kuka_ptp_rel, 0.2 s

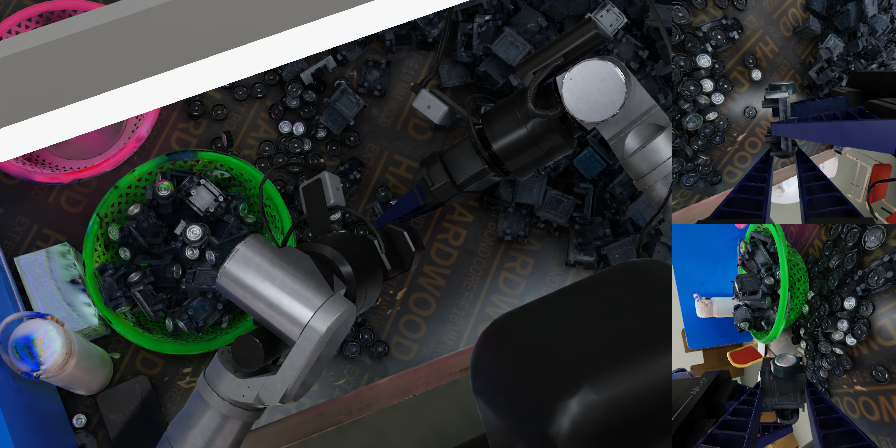R joints -28 -28 9 -88 -88 83 -79, 358 -40 151, 4 86 -50, 8 -51 -86, 40. L joints -32 26 -33 -120 -135 -83 -149, 321 -39 150, 23 -55 -80, -7 -83 55, 23. Camera 100 142 1211, 25 -11 -96, -41 -91 0

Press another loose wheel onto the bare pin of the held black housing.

R: GRIP(14.6)
L: PTP_REL {A1 -0.36, A2 -0.04, A3 0.19, A4 0.68, A5 0.33, A6 0.13, A7 0.35}
L: GRIP(4.1)
